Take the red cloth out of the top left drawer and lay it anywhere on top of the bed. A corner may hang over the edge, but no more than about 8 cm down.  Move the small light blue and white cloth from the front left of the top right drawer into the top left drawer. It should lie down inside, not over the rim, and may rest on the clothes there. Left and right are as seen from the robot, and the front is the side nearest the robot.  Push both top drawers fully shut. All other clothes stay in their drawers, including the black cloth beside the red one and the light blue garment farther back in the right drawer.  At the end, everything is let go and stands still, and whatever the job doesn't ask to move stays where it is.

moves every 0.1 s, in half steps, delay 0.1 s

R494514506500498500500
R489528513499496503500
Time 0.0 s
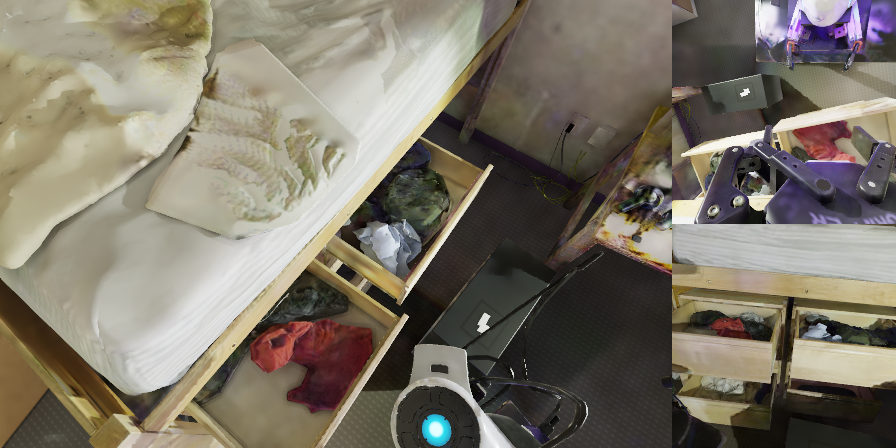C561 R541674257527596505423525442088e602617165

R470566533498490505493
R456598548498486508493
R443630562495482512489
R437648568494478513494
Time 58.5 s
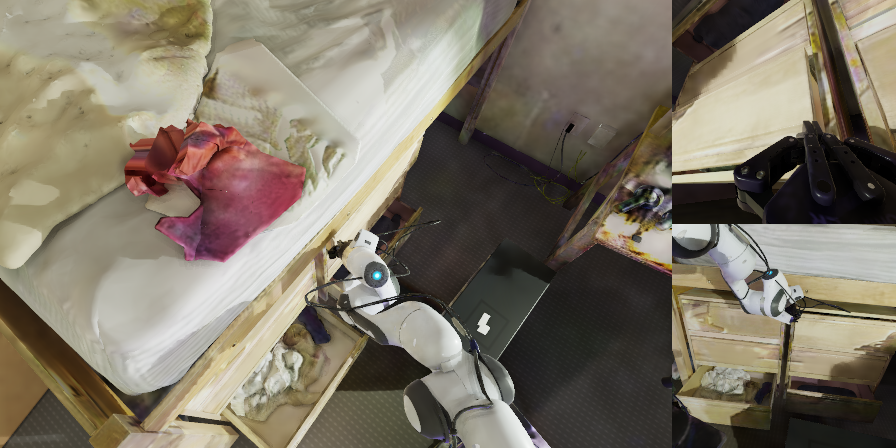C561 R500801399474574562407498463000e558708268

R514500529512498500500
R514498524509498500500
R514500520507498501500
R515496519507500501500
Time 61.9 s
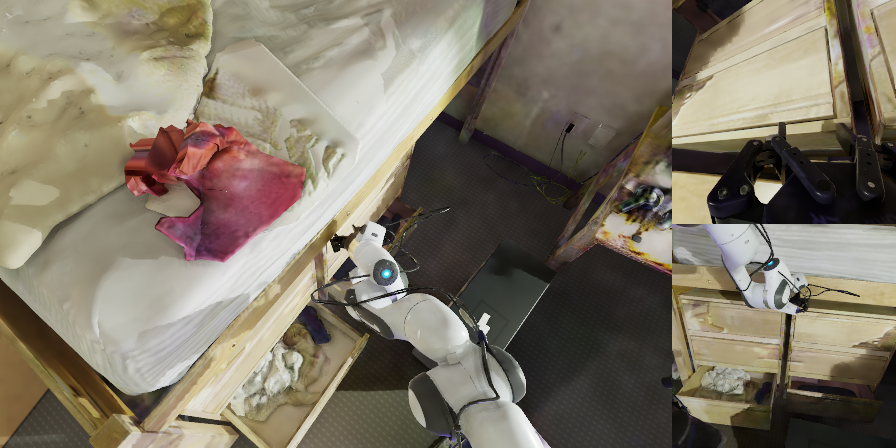C561 R504785403473567569408503460060e559695270

R499494507
R499496507
R499496507
R505500497
R510504490
R515508478
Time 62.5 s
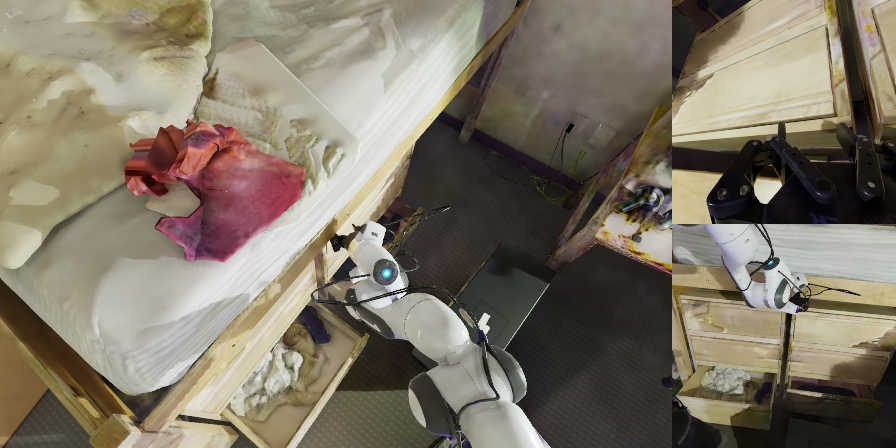C561 R504785403473567569408504460061e559695270

R518512467
R519514457
R520512454
R521510451
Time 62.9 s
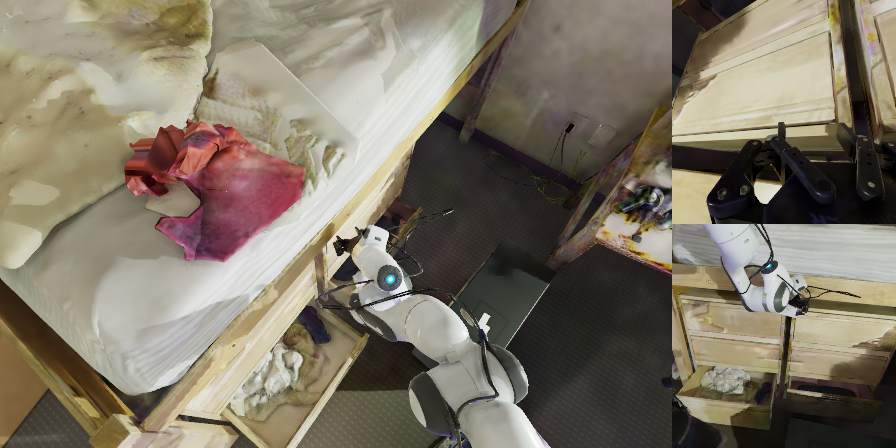C561 R506787400473566570409505459061e559693270

R522506450495504503500
R529504438495504503510
R537502424495504503510
R542500412495504503514
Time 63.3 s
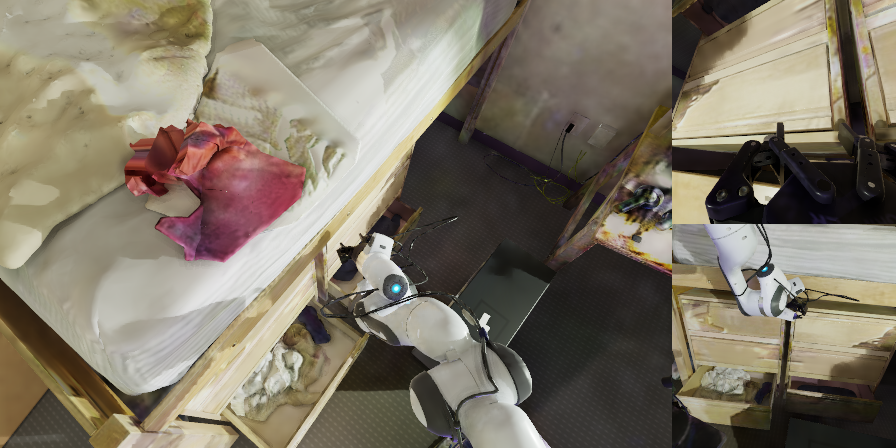C561 R510788395472566570409505459067e558688270

R544498411494506501507
R535494425494506501505
R530492432494506501507
R525490440494506501507
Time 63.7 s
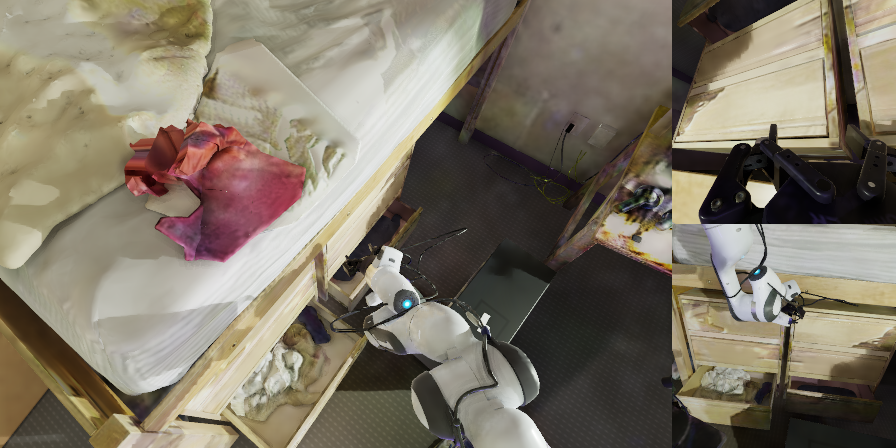C561 R515789385472566569409505458079e558681269

R523492448497506502505
R520494454497506502500
R517494461497506502500
R510496469497504502500
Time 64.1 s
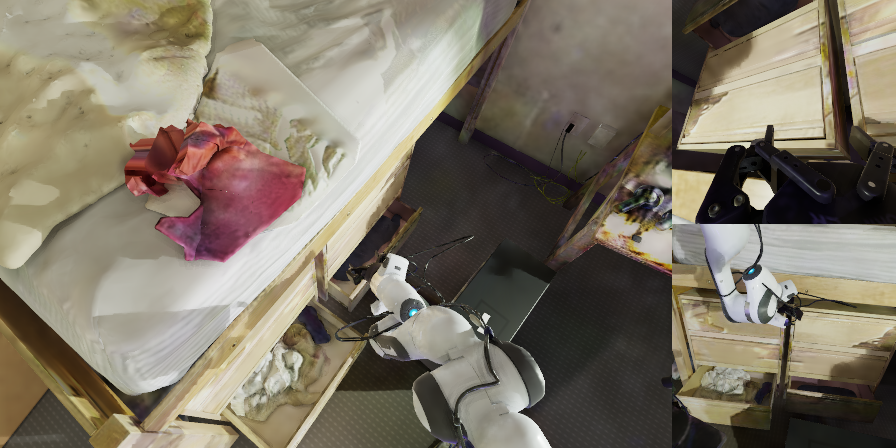C561 R519789379472567569409505459085e557676268

R509494474
R508494477
R508494477
R507496475
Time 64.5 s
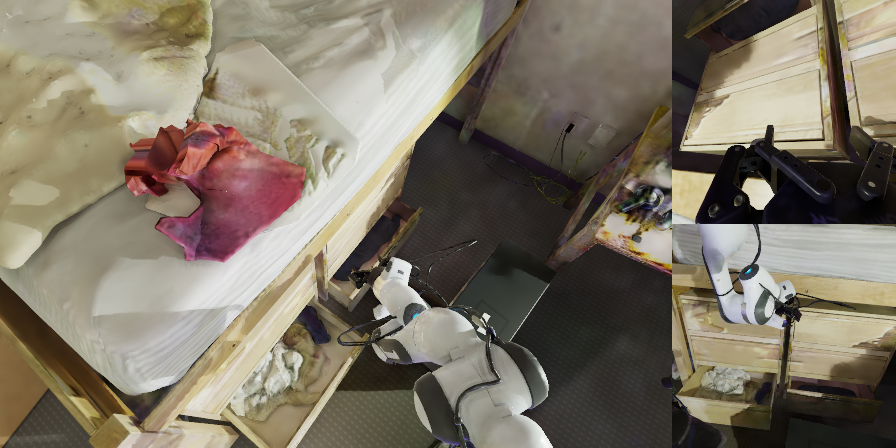C561 R520789376472567569409504459085e557674268

R505496481
R503496485
R500494491
R501494493
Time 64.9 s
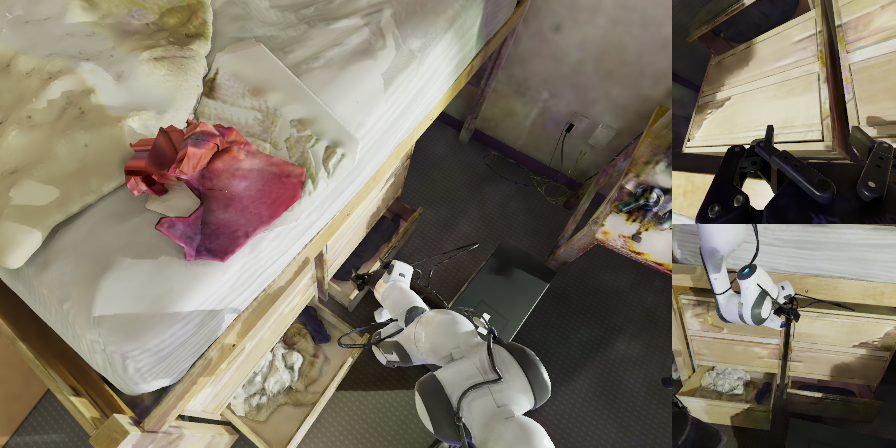C561 R521789374472567568409503459085e558673268

R502494496
R502496496
R501496497
hold
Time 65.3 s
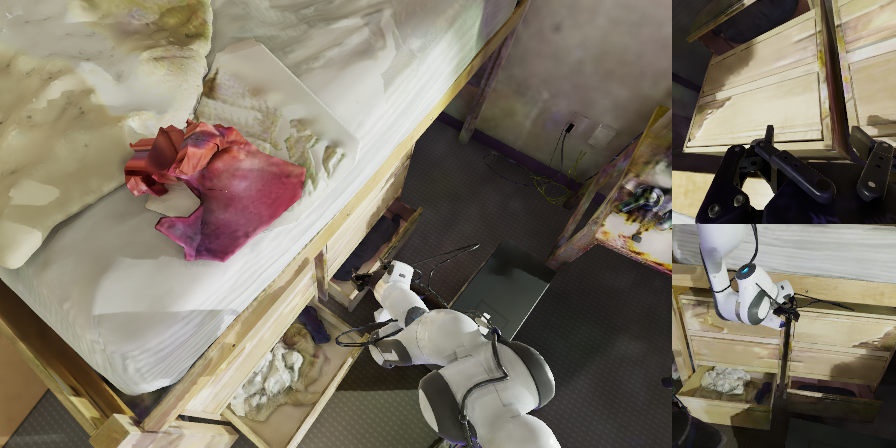C561 R521788373472567569408503460085e559672268

hold
hold
hold
hold
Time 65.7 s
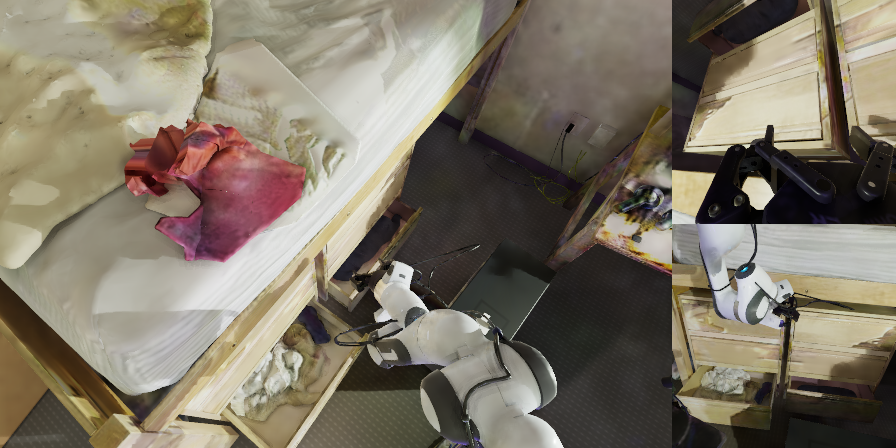C561 R521788373472567569408503460085e560671268

hold
hold
hold
hold
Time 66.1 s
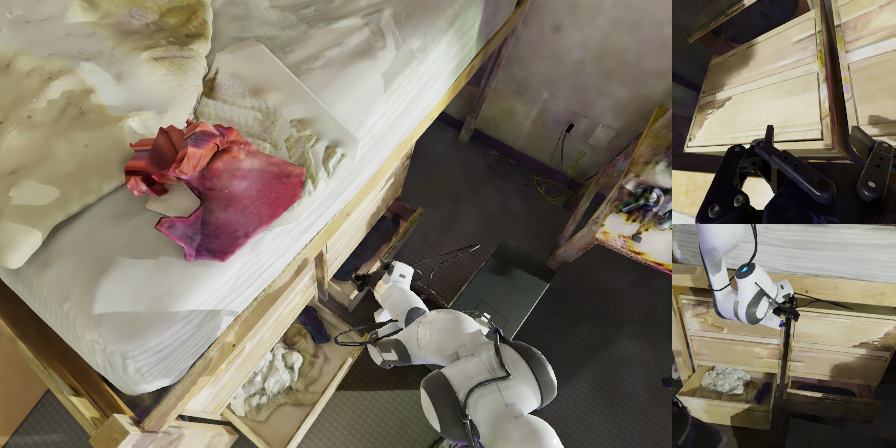C561 R521788373472567569408503460085e560671268

hold
hold
hold
hold
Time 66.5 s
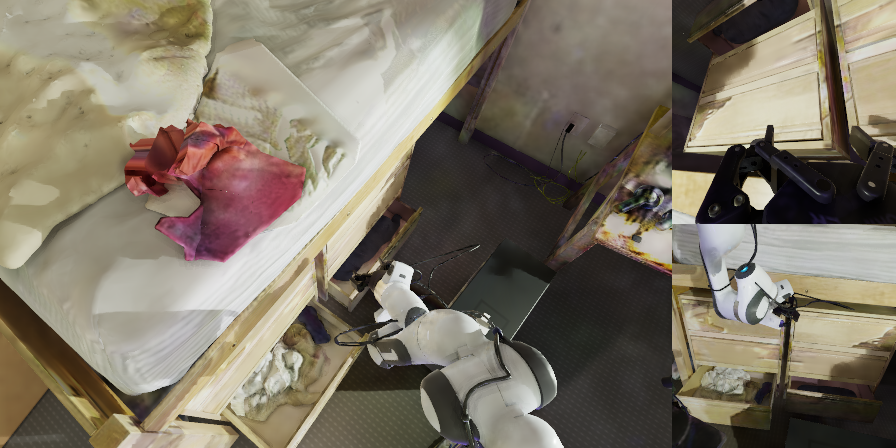C561 R521788373472567569408503460085e560671268

hold
hold
hold
hold
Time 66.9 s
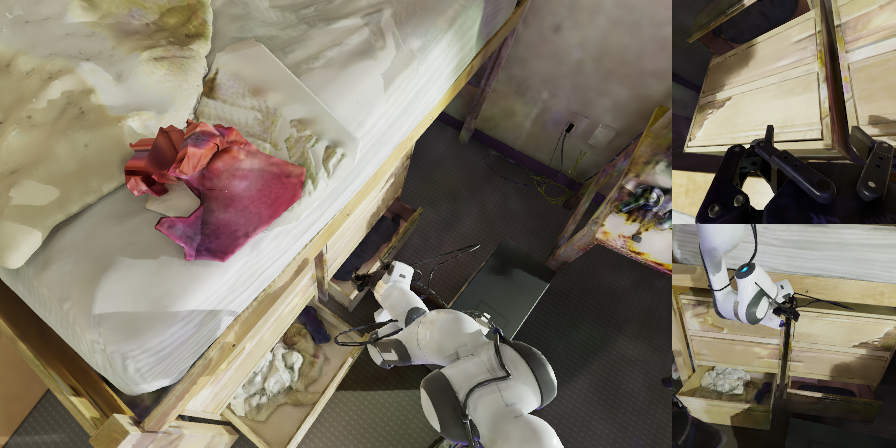C561 R521788373472567569408503460085e560671268

done
